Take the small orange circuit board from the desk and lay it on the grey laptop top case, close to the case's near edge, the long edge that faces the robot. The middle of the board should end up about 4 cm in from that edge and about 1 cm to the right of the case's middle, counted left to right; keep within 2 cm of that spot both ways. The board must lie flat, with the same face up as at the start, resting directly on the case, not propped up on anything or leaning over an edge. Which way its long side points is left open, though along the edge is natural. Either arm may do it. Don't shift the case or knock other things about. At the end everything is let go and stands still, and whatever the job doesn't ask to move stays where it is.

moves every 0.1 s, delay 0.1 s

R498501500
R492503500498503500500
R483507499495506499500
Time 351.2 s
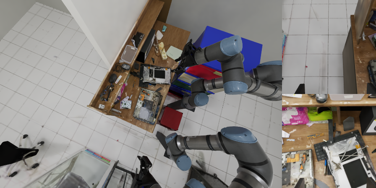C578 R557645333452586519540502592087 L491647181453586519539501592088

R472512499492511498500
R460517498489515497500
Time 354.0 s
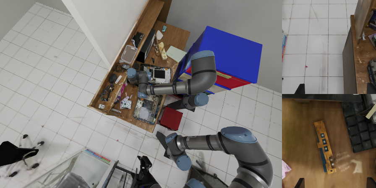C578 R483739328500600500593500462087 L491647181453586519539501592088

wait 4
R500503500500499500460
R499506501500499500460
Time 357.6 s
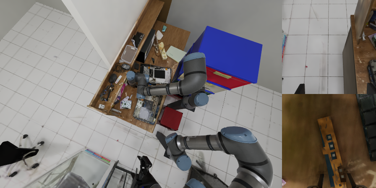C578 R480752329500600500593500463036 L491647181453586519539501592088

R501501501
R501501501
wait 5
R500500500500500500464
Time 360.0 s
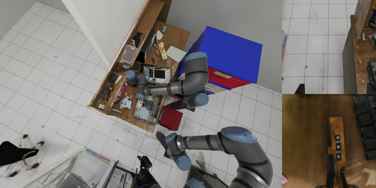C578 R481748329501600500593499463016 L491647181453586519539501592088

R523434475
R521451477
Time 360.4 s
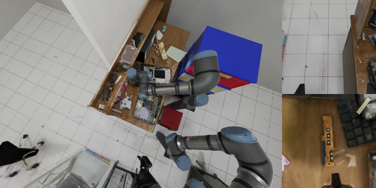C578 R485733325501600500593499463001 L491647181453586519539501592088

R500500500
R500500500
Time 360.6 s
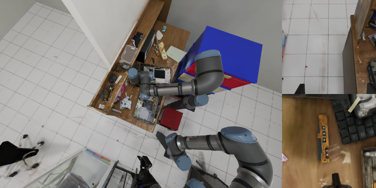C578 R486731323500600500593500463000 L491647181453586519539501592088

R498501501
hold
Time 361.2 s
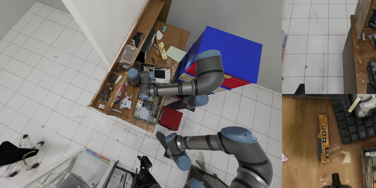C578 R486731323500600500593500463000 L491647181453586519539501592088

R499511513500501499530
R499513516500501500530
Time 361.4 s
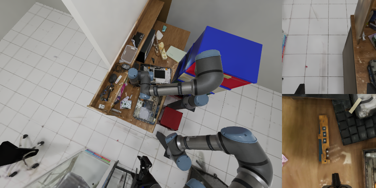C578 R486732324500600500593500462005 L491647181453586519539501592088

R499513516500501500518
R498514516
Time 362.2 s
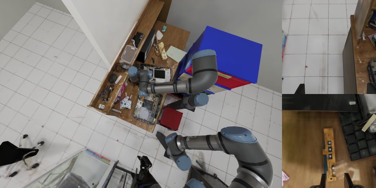C578 R485739332501600500592499461029 L491647181453586519539501592088

R499515510
R499515508
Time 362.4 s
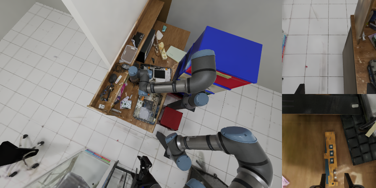C578 R485741333500600500592500461029 L491647181453586519539501592088

R499515507
R500515506
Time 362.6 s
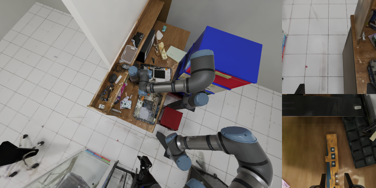C578 R485743334500600500592500461029 L491647181453586519539501592088

R500514505
R500512504
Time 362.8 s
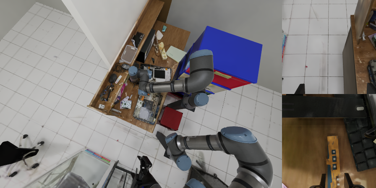C578 R485745335500600500592500461029 L491647181453586519539501592088

R500511504
R500509503
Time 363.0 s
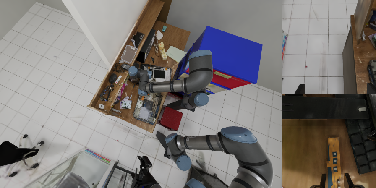C578 R485746336500600500592500461029 L491647181453586519539501592088

R500509503
R500508502
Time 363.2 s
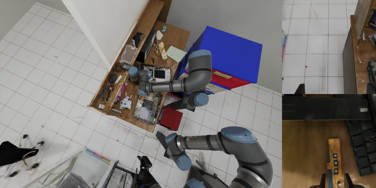C578 R485747336500600500592500461029 L491647181453586519539501592088

R500508501
R501507500
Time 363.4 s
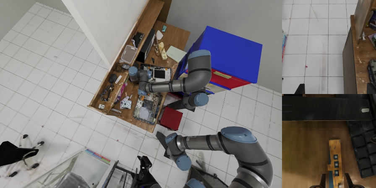C578 R485748336500600500592500461029 L491647181453586519539501592088

R501507500
R501506500
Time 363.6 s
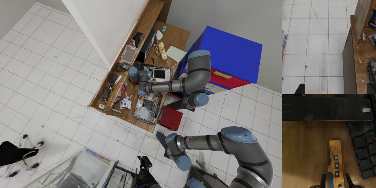C578 R485749336500600500592500461029 L491647181453586519539501592088

R501506500
R500505500
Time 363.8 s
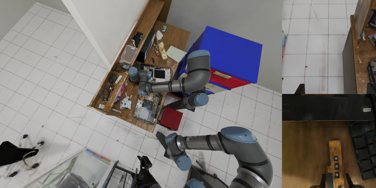C578 R485750336500600500592500461029 L491647181453586519539501592088

R500505500
R500505500
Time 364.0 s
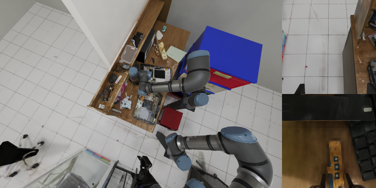C578 R485750336500600500592500461029 L491647181453586519539501592088

R500505500
R501505500
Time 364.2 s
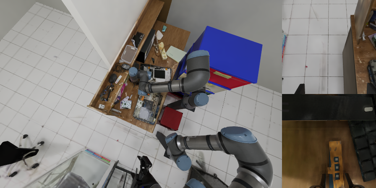C578 R485751336500600500592500461029 L491647181453586519539501592088

R501505500
R501504500
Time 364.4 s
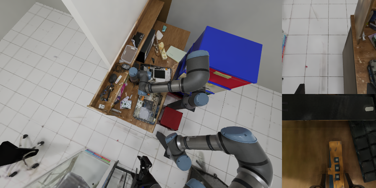C578 R485751336500600500592500461029 L491647181453586519539501592088

R501504500
R500504500
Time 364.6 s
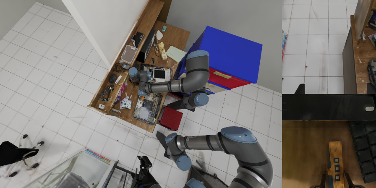C578 R485752336500600500592500461029 L491647181453586519539501592088

R500504500
R500503500
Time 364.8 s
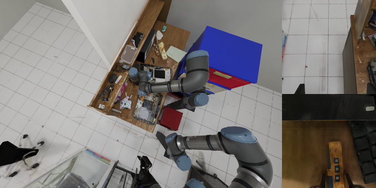C578 R485752336500600500592500461029 L491647181453586519539501592088

R500502500
hold
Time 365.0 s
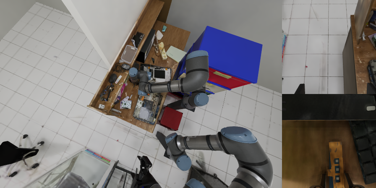C578 R485753336500600500592500461029 L491647181453586519539501592088

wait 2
R501500500500501500495
R501500500500501500495
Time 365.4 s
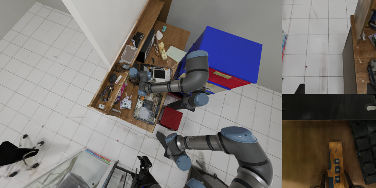C578 R485753336500600500592500461029 L491647181453586519539501592088

R500500500500501500495
hold
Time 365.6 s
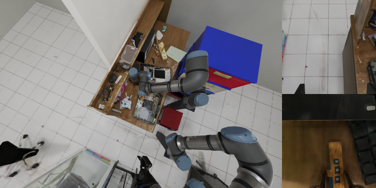C578 R485753336500600500592500461028 L491647181453586519539501592088

hold
hold
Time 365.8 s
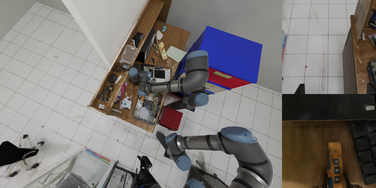C578 R485753336500600500592500460024 L491647181453586519539501592088

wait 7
R501501500
hold
hold
hold
hold
R500501500500500500475
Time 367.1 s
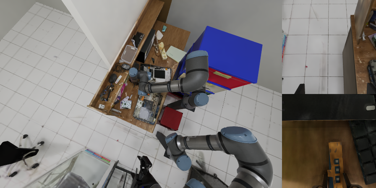C578 R485753337500600500592500460024 L491647181453586519539501592088

R500501500500500500475
R500500500500500500475
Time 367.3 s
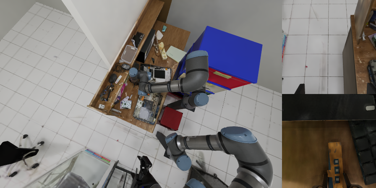C578 R485753337500600500592500460024 L491647181453586519539501592088

hold
R500500500500500500484
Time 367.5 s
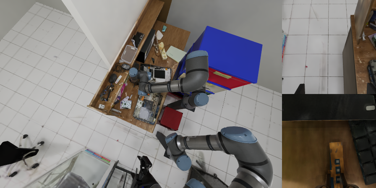C578 R485753337500600500592500460016 L491647181453586519539501592088

R500500500500500500484
R500500500500500500484
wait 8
R500490500
R500480500
R502460497
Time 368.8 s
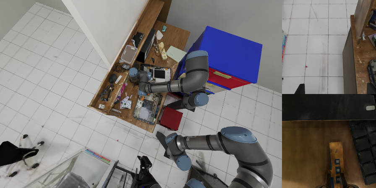C578 R485753336501600500592499460016 L491647181453586519539501592088

R504441494
R512433484
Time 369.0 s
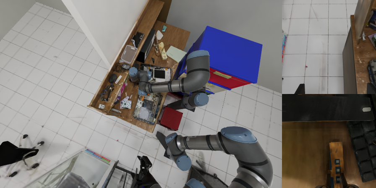C578 R486749336501600500592499460016 L491647181453586519539501592088

R519429474
R517445476
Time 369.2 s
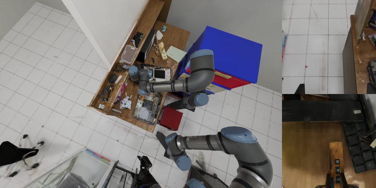C578 R487742335501600500592499460016 L491647181453586519539501592088

R514462481
R509478489
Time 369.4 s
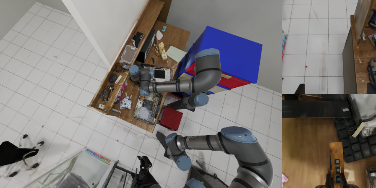C578 R489734332501600500592499460016 L491647181453586519539501592088

R504488494
R502494497
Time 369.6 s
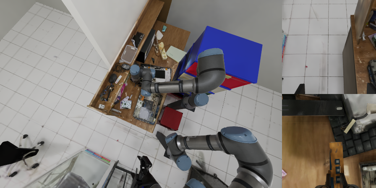C578 R490731330501600500592499460016 L491647181453586519539501592088

hold
R499502501
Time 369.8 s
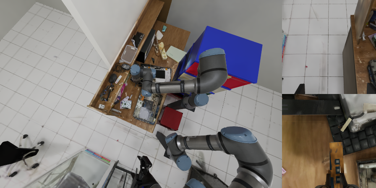C578 R491729330500600500592500460016 L491647181453586519539501592088

R498504502
R498504502
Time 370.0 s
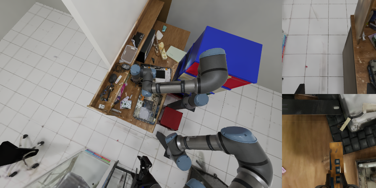C578 R491729329500600500592500460016 L491647181453586519539501592088

R498504502
R498504502
R499502502
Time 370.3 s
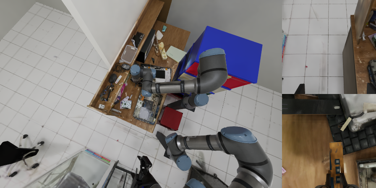C578 R491730329500600500592500460016 L491647181453586519539501592088

hold
hold
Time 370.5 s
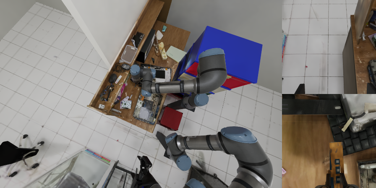C578 R490730330500600500592500460016 L491647181453586519539501592088

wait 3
R503500490
R512503466
R527507433500499500490
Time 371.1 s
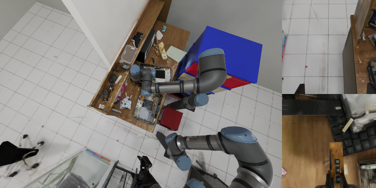C578 R490730329500600500592500460016 L491647181453586519539501592088

R547513400500498500490
R569519376500497500490
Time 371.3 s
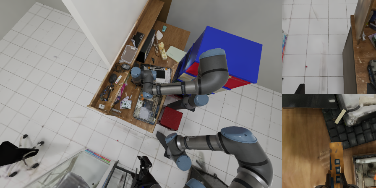C578 R493731323501600500592499460016 L491647181453586519539501592088

R561516398
R576520396500497500490
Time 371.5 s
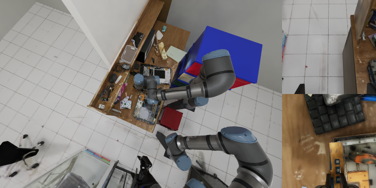C578 R499733309501600500592499461016 L491647181453586519539501592088

R588524403
R573520426
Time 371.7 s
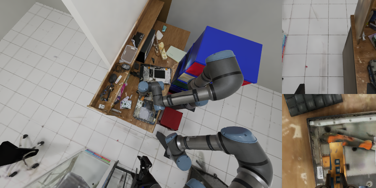C578 R508735296501600500593499462016 L491647181453586519539501592088

R580522432500498501490
R576521445
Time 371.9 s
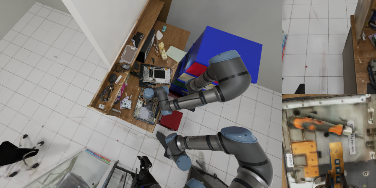C578 R517738285501600500593499463016 L491647181453586519539501592088

R565519457500498501490
R547514471
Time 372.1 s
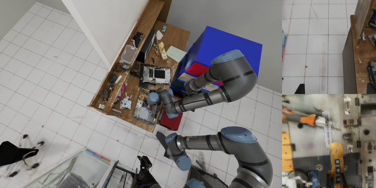C578 R526740278500600500593500464016 L491647181453586519539501592088

R529509484
R515505492
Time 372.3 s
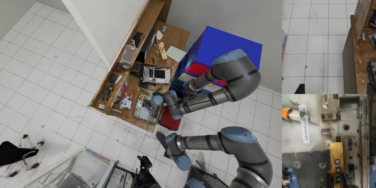C578 R533742274500600500593500464016 L491647181453586519539501592088

R507502496
R503501498
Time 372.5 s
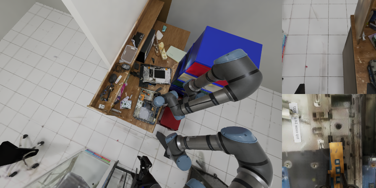C578 R535743273500600500594500465016 L491647181453586519539501592088

hold
hold
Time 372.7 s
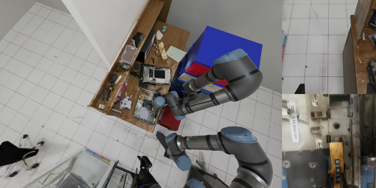C578 R535743272500600500594500465016 L491647181453586519539501592088

hold
hold
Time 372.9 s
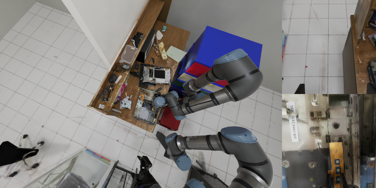C578 R535743272500600500594500465016 L491647181453586519539501592088

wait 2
R500501501
R500502501
R500503501
R501504501
R501505501
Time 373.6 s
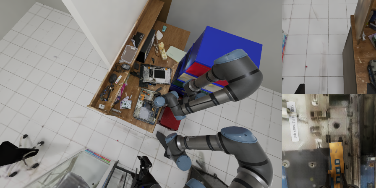C578 R535743272499600500594501465016 L491647181453586519539501592088

R501505501
R501505501
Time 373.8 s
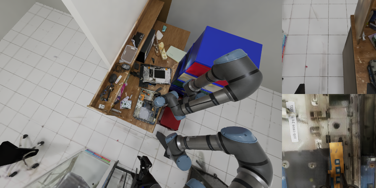C578 R535744272499600500594501465016 L491647181453586519539501592088

R501505501
R501505502
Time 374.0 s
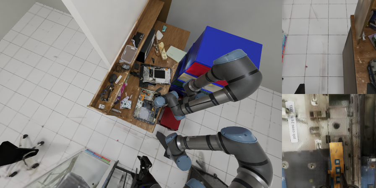C578 R536744272499600500594501465016 L491647181453586519539501592088

R501505502
R501506502
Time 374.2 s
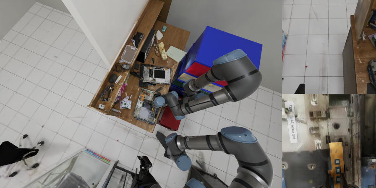C578 R536745273499600500594501465016 L491647181453586519539501592088

R501506501
R501505501
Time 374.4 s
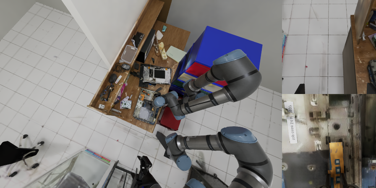C578 R536745273499600500594501465016 L491647181453586519539501592088

R501504501
R501503501
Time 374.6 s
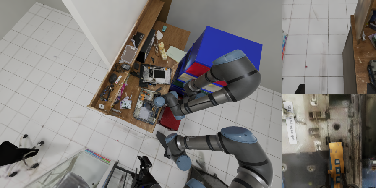C578 R536746273499600500594501465016 L491647181453586519539501592088

R501502501
hold
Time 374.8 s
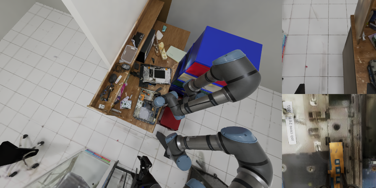C578 R536746273499600500594501465016 L491647181453586519539501592088

hold
R500500500500499499526
